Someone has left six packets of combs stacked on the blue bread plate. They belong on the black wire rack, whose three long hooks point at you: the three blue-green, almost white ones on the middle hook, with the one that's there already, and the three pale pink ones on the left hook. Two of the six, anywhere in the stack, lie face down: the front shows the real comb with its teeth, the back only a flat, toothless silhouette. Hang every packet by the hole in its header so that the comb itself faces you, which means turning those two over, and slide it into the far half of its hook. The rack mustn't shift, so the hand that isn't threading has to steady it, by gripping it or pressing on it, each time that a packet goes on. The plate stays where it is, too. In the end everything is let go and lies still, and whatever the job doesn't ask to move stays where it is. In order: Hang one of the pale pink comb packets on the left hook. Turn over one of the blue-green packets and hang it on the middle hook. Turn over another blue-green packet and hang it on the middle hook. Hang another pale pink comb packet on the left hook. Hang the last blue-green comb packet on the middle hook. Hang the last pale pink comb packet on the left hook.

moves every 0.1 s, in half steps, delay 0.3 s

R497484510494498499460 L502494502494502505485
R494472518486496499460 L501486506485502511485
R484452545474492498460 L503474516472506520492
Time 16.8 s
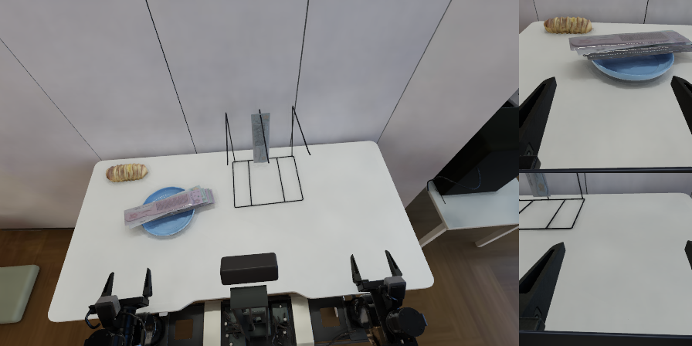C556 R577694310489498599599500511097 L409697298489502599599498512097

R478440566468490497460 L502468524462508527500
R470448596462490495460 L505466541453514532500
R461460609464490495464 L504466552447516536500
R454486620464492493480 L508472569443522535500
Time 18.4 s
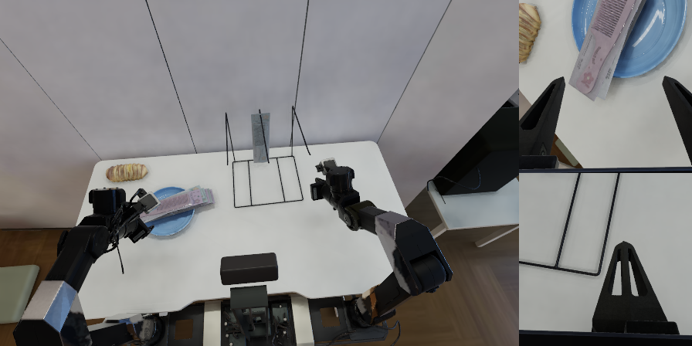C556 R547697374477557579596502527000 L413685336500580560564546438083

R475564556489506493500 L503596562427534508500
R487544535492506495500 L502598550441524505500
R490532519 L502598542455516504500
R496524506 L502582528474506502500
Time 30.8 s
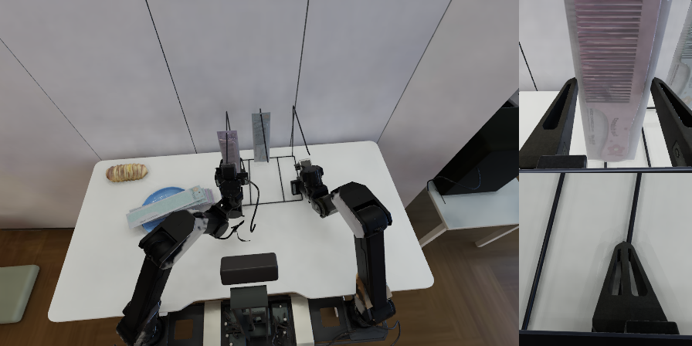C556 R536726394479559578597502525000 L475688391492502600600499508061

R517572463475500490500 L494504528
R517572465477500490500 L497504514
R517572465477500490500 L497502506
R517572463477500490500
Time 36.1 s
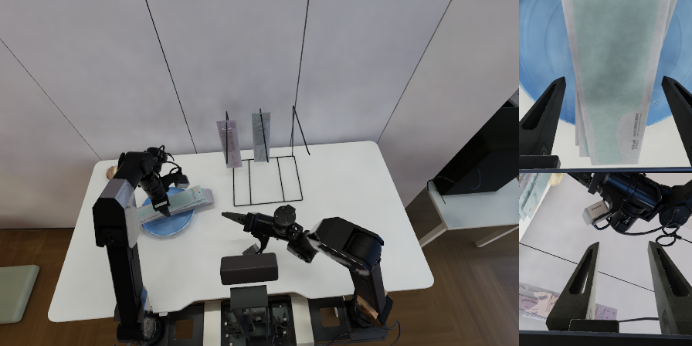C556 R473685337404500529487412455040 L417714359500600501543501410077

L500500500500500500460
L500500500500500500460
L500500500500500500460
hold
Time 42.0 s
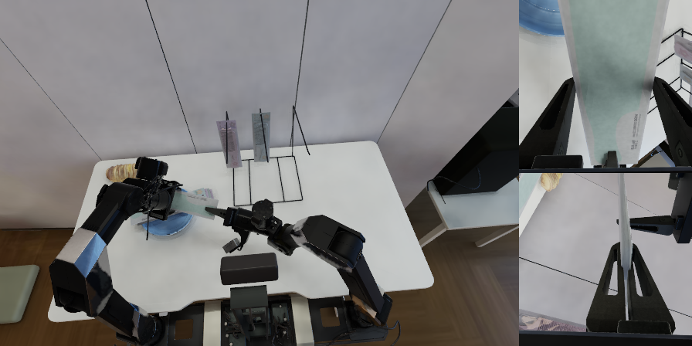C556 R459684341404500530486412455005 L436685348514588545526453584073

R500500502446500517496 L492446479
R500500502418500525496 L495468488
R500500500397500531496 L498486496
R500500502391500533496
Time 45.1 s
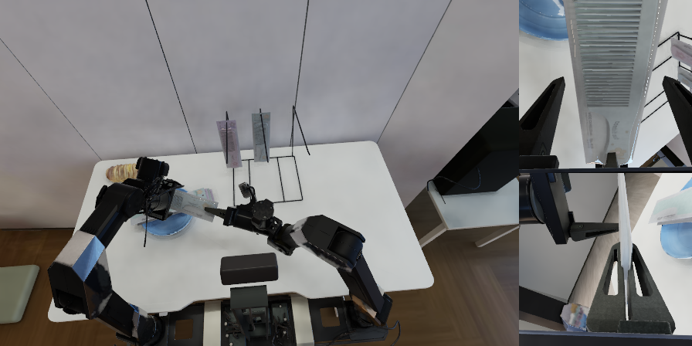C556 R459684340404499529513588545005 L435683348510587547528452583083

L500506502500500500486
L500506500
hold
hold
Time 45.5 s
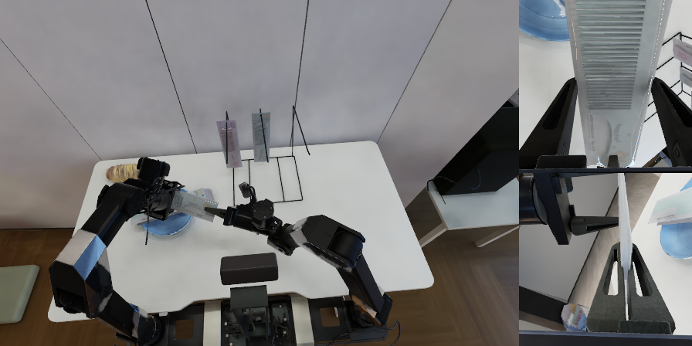C556 R459684340404499529513588545005 L435684348510588547528452583061

L500500500500500500460
L500500500500500500460
L500500500500500500460
L500500500500500500460
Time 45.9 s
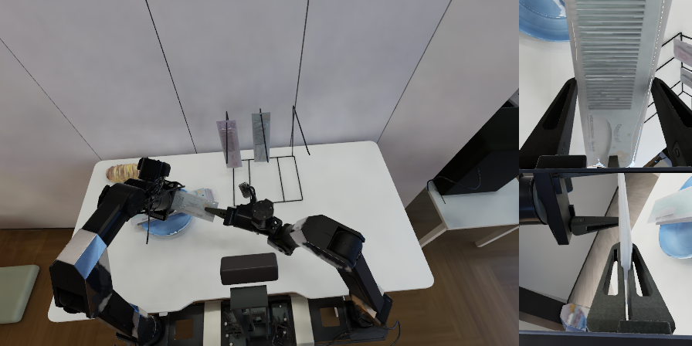C556 R459684340404500529514588545005 L435685348510588547528452583061

L500500500500500500460
hold
R502500498500500500525
R504502498500500500525
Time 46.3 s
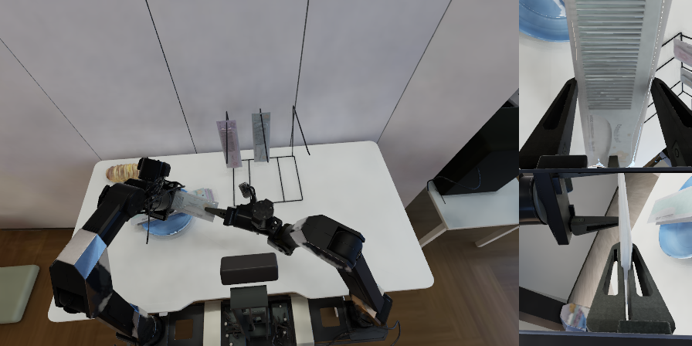C556 R459684340404500529514588545005 L435685348510588547528452583060

R529500490500500500519
R554500483
R563498487506502497500 L502498500506506503490
R559498493514504495500 L506494501512514505490
R577502495523508488500 L510490497521524510490
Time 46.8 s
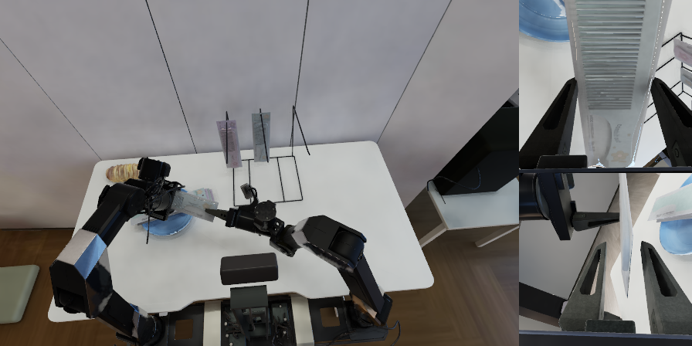C556 R462684339404500528513588545029 L435685348510588547528452583060

R599508496532512481500 L516486497531530513490
R621512516535524469471 L521486494536534519490
R630522533534536459471 L523486494540536524490
R626534555524544450484 L529486492540538528490
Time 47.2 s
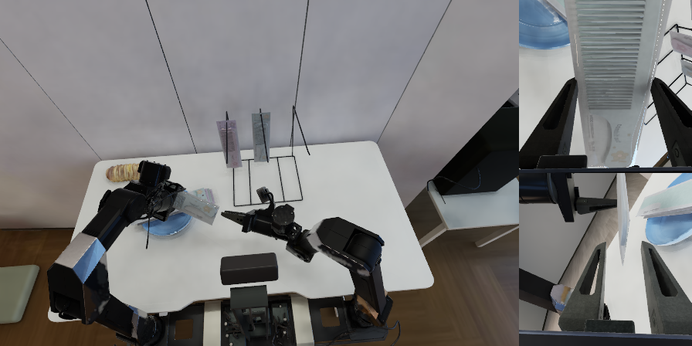C556 R475684337405501531520580556029 L437685349512584554540447574060

R615540568517546445500 L529488492539536531490
R605546581509542445500 L531488493539532533490
R599546589505538446500 L533490493539528533490
R596546597500534452500 L537490489537526537490
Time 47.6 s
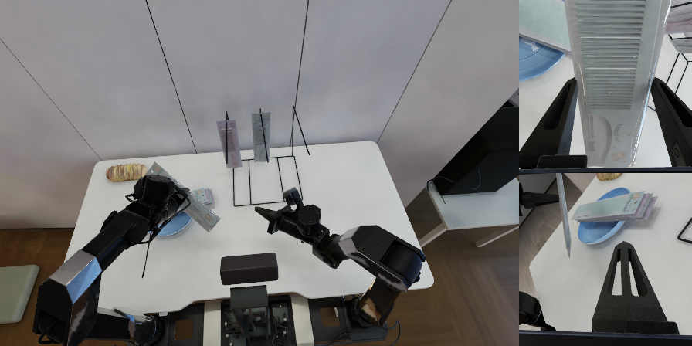C556 R499690345419520555556555562000 L441683350512570571567441546060

R592550596496530453500 L539490485537524539490
R592558598490526457500 L544488482537522541490
R592560596485524459500 L544490480537520541490
R588562602481524462500 L552484476539516541490
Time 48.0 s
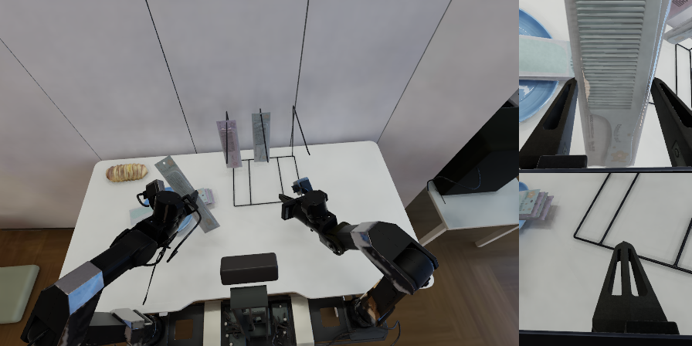C556 R518699361446543573584526547000 L446682350510551585587455517060

R581564603479522466500 L556482475541510542490
R542560590482516478500 L586480475539502537490
R510554575487512491500 L612486480535496533490
R492548547492506497500 L644506488524494522490
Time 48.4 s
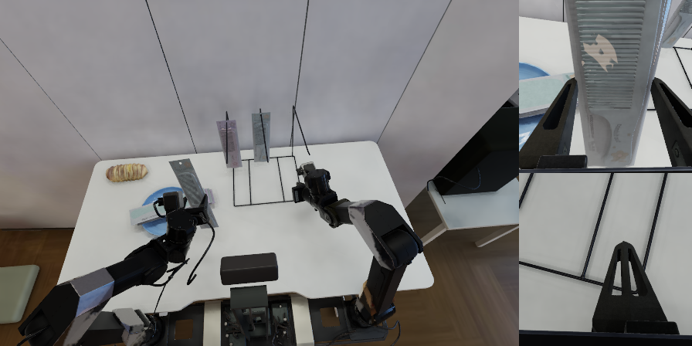C556 R533709377469559574594507533000 L452678348506532595598478501060

R496544526494504497500 L655524497515492509490
R501538508 L660542504507492507490
R502530502 L656556503506492504490
R502526500 L635554520501496506490
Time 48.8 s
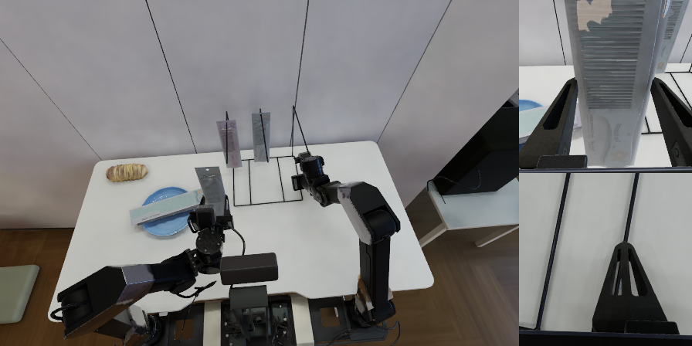C556 R537720393481569570597500526000 L471671344495505600600498505060

R504530498 L615550538
R507538491 L578540547
R510544481 L550530548
R515560469 L524526542
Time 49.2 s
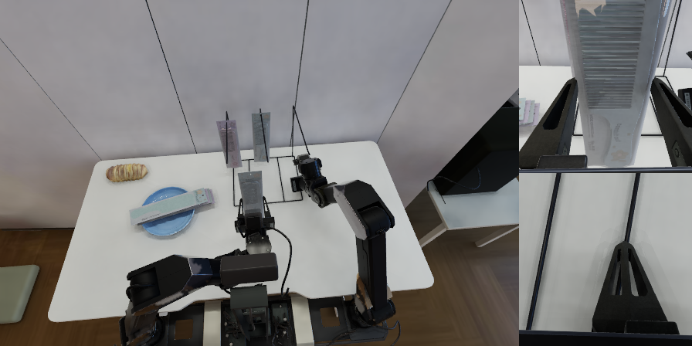C556 R536724394481569570597500525000 L494676344491500600600498509060

R520578460490500497500 L511520535
R517574461486500495500 L504516524
R519574464479502492500 L500510518
R519572464477502490500 L499506512
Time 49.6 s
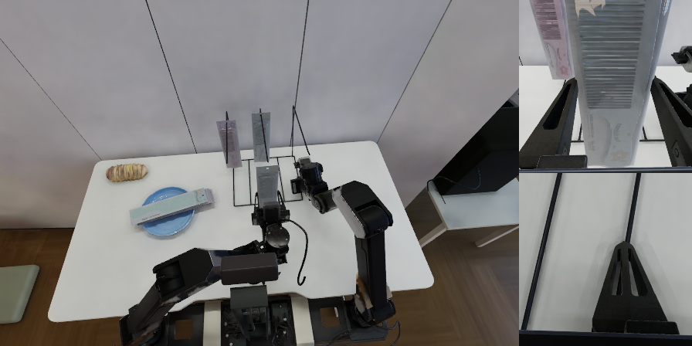C556 R536726394479562576597502525000 L505680352491501600600499509060

R517572463475502490500 L499502508
R517572463475500490500 L499498506
R517572463475500490500 L500498504
R517572463475502490500 L500498504
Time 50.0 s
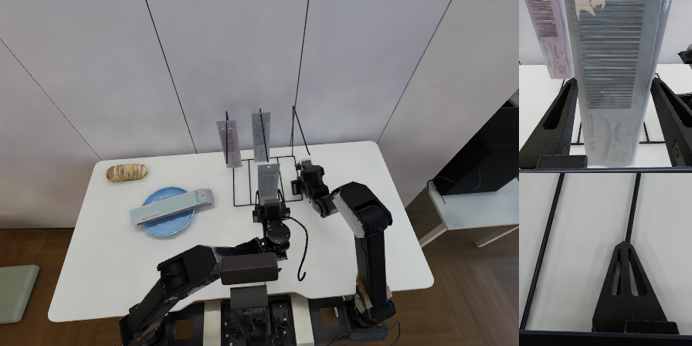C556 R536725394478559578597502525000 L506683355491501600600500509060

R517572463475502490500
R517572463475500490500
R517572463475500490500
R517572463477500488500
R519572464477502488500
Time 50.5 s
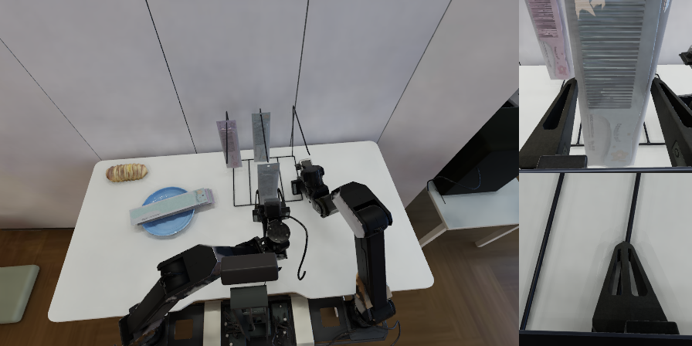C556 R536726394478559578597502525000 L506683356490501600600500510060

R517572463475500490500 L499504510
R517572463475500490500 L498508520
R519572464475502490500 L496510522
R517572463475502490500 L496510518
R517572463475500490500 L499510514
R517572463475500490500 L499510514
R519572464475500490500 L499508516
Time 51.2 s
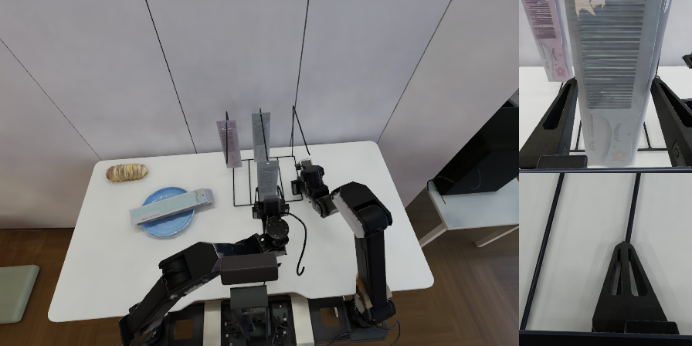C556 R536726394478559578597502525000 L505683359490501600600500510060

R517572463475500490500 L499508514
R517572463475502490500 L499506508
R517572463475502488500 L500504502
R517572463475500488500
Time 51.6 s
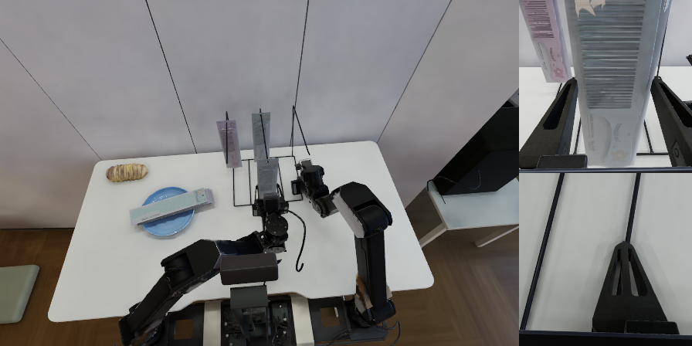C556 R536726394478559578597503525000 L505685361491501600600500509060

R517572463477500490500
R517572463477500490500
R517572463475500490500
R517572463475502490500
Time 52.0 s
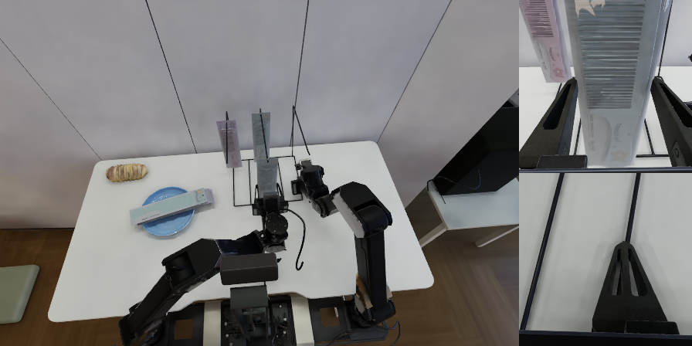C556 R536726394478559578597502525000 L505685362490501600600500510060

R519572464475502490500
R517572463475500490500 L497502508
R517572463475500490500 L497504516
R517572463475500490500 L496510522
R517572463475500490500 L496514524
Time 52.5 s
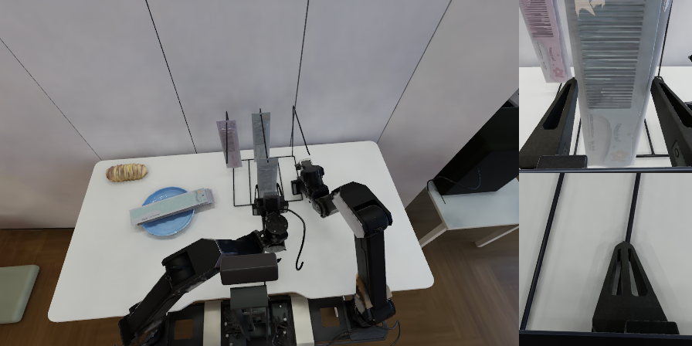C556 R536726394478559578597502525000 L505685362491501600600500509060

R519572464475500490500 L496512524
R517572463475500490500 L496508524
R517572463475502490500 L495504530
R517572463475502490500 L495504538
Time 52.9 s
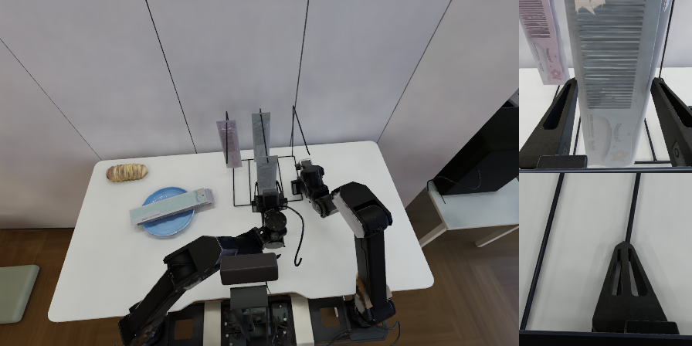C556 R536726394478559578597502525000 L505687366491501600600500509060

R517572463477500490500 L493504554
R517572463477500490500 L490506565
R517572463475500488500 L488506569
R517572463475502488500 L488506569
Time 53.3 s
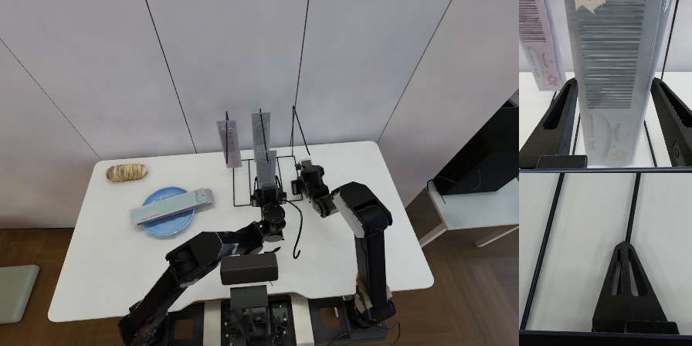C556 R536726394478559578597503525000 L504687371491501600600499509060

R517572463475500490500 L490506569
R517572463475500490500 L490506569
R519572464475502490500 L488506571
R519572464475502490500 L490506569
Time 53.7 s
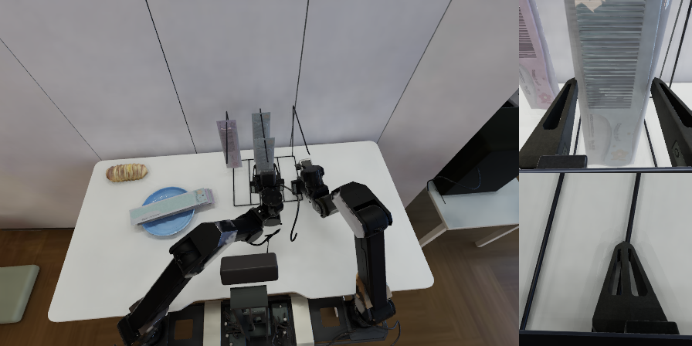C556 R536725394478559578597502525000 L503687384491501600600500509060

R517572463475500490500 L491506561
R517572463475500490500 L491506553
R519572464475500490500 L493508538
R519572464475500490500 L494508528
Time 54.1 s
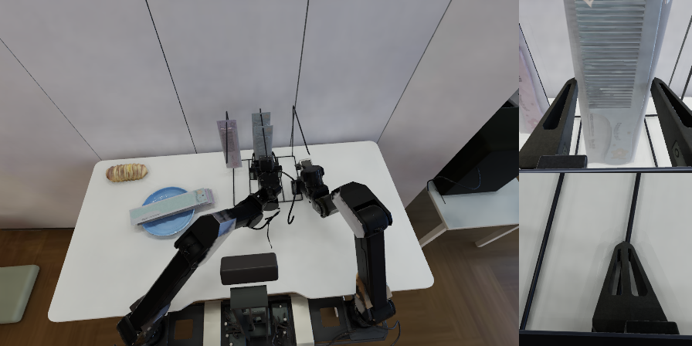C556 R536725394478559578597502525000 L502687396491501600600500509060

R517572463477502490500 L499508514
R517572463477502490500 L499504506
R517572463475500490500 L500504502
R517572463475500488500
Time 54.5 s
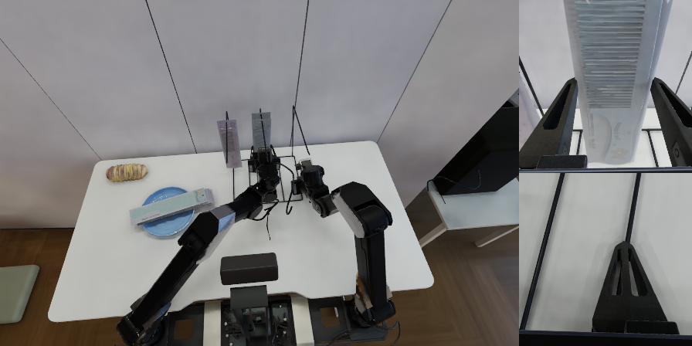C556 R536725394478559578597503525000 L501687403491500600600500509060

R517572463475500488500
R517572463475500490500
R517572463475500490500
R519572464475502490500
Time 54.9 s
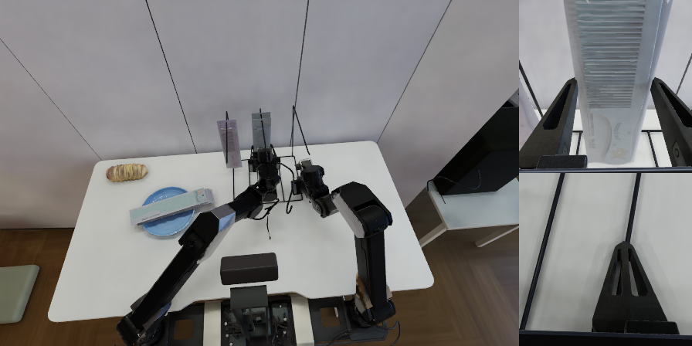C556 R536725394478559578597503525000 L501687403490500600600500510060

R519572464477502490500
R517572463477500488500 L498502498500500500523
R517572463475500488500 L500502496500500500523
R517572463475500490500 L506500480500500500519
R517572463475502490500 L513500463
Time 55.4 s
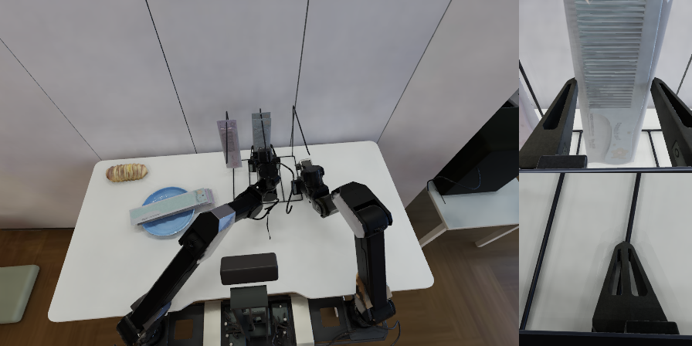C556 R536725394478559578597503525000 L501687403490501600600500510060

R512536481475502490500 L516496427
R504500500475500490500 L523490396
R504484498481500490500 L505484370498510502500
R504468498492502495500 L482476362496512504500
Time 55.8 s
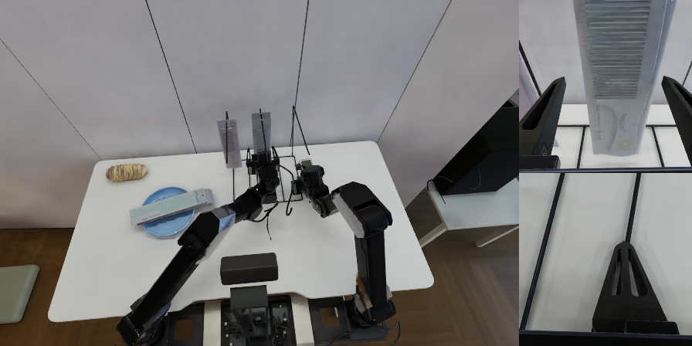C556 R536726394478560577597502525000 L500689400489501599599501511082

R501458488504492494540 L439472372494514505500
R498452480513482493540 L413468386494518505500
R493446461521470486530 L387476414485520515500
R489448445526460480510 L369484437480520524500
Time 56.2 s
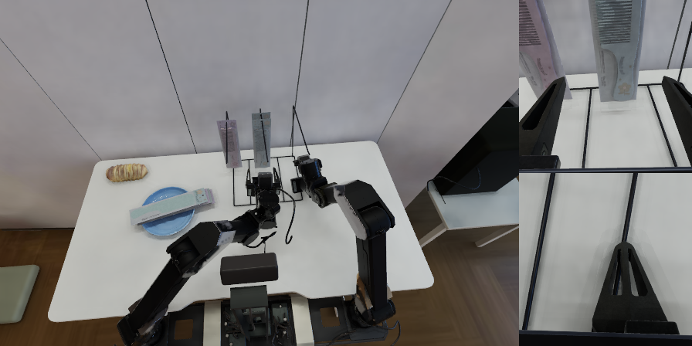C556 R537724393482570569597500526005 L499692379493505600600506506082

R475444436532450477500 L366492466475516534500
R470442433538448473500 L377500485470514540500
R461450436541448471500 L392502497468514541500
R453456438541448471500 L397504503468512541500
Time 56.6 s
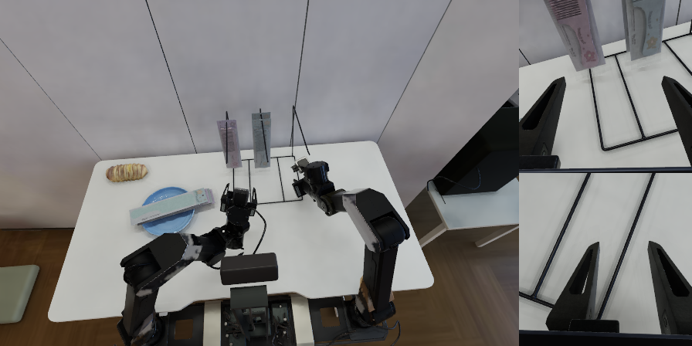C556 R535713386472560575587483546040 L481693364507519598597521489082

R449462443541448471500 L402502502465514539500
R445466443543450472500 L404496500463516535500
R442468447544452474500 L402490492461516531500
R438472447546450474500 L403490484459516529500
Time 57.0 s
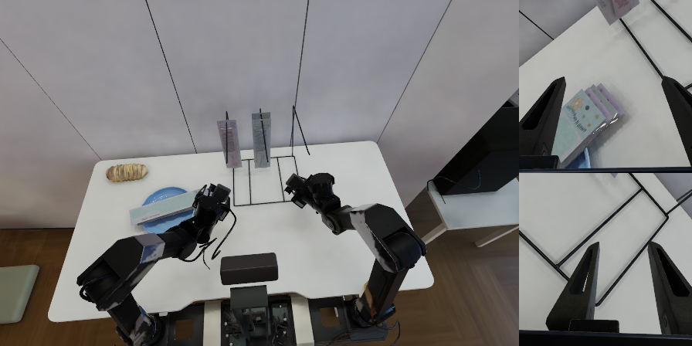C556 R527703375455546577558450564040 L461699363509546589583546468082

R436472448548452474500 L408492476456518524500
R434474446550454476500 L412494474454518520500
R431474444552456478500 L420498479450518518500
R431478444552458478500 L425504486446518515500
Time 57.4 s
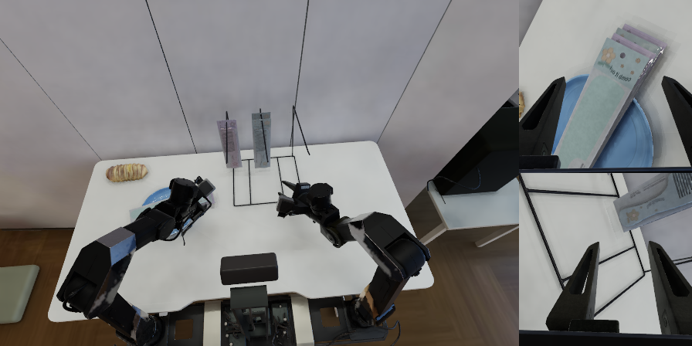C556 R515696365436532570523421556040 L444700360507572569563550441082

R429482442554458481500 L434524502444518515500
R429482440556460483500 L437540515442516515500
R429484438558462485500 L448554516447514511500
R427482436559462487500 L457558514451512506500
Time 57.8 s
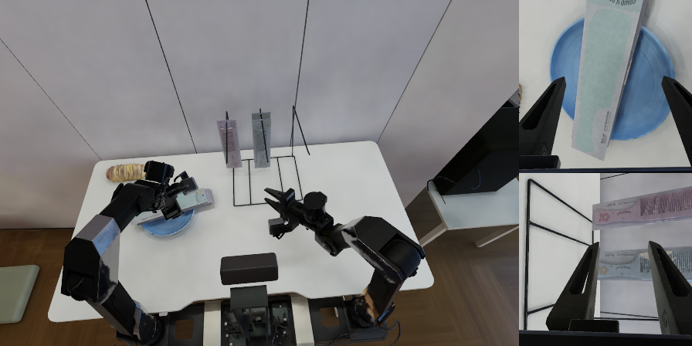C556 R502689354420517558496403524040 L429699355505592540546533418082

R425488441555468491500 L473562512464508503500
R424490447549472492500 L485562517476504502500
R429496466533480495500 L495554512484502501500
R437500481520488500500 L499542510492500501500
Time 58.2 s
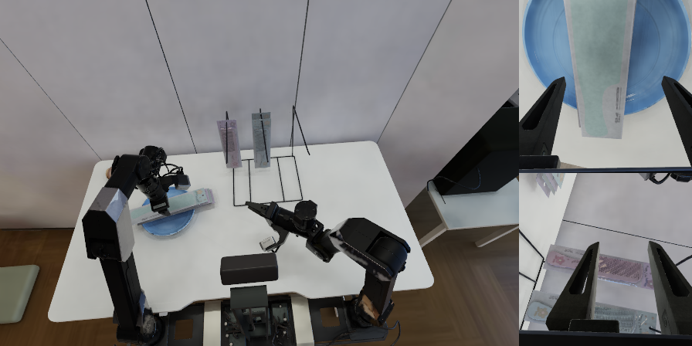C556 R489685343409505541485403479040 L420705356501600510535509407082

R454504494512494501500 L499530508
R468508499 L502520504
R486504501 L502512500
R494502499 L502510500
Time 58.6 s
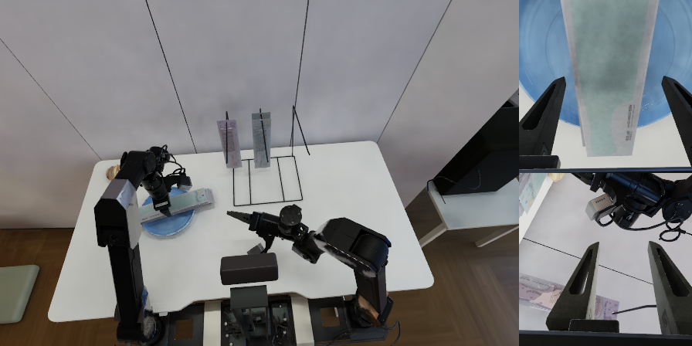C556 R476684337405500530487411457040 L419713359500600502534501406082

L502508500
L502506498
L502504498
L502504498
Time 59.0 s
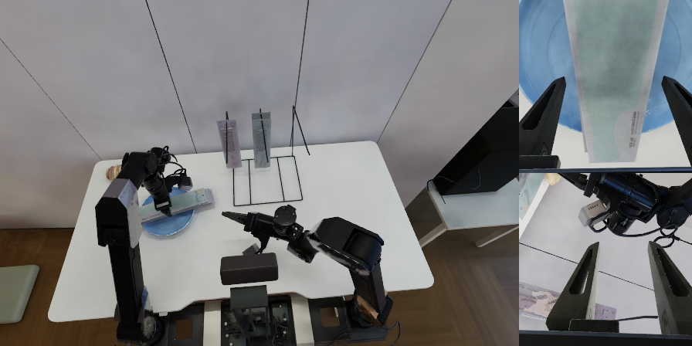C556 R473684337404499529487411455040 L419715359500600502534502406082

L502504498
hold
hold
hold
hold
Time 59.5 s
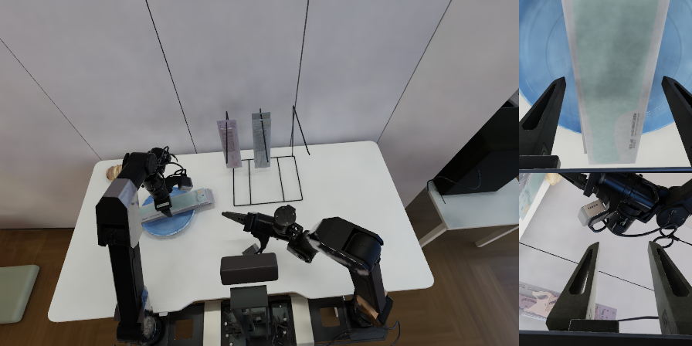C556 R473685337404499529487412455040 L419715359500600501534501406082

L502502500500498500500
L506502501500496500500
L504502500
hold
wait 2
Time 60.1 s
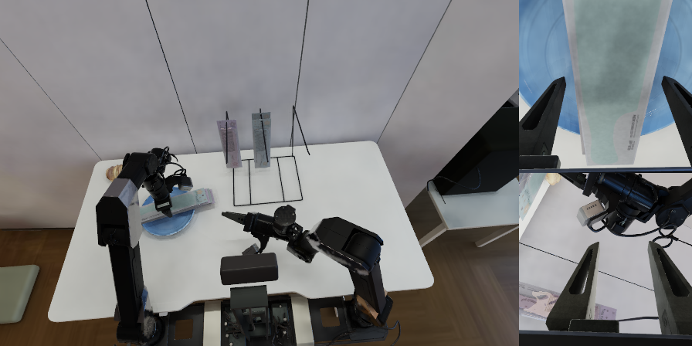C556 R473685337404499529487412455040 L419716359500600501536501407082

L502500500500500500477
L502500500500500500477
L502500500500502500460
L502500500500502500460
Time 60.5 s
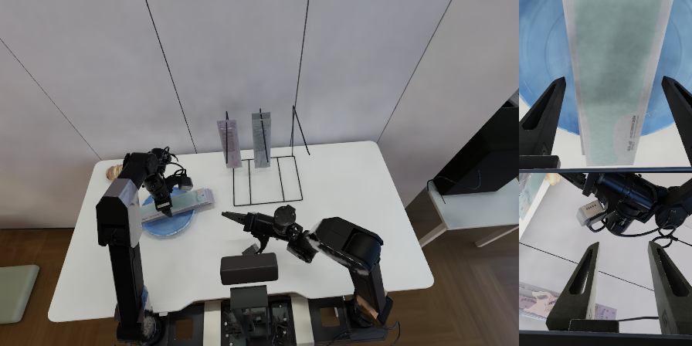C556 R473685337404499529487412455040 L419716359500600501536501407082

L502500500500500500460
L500500500500500500460
L500500500500500500460
hold
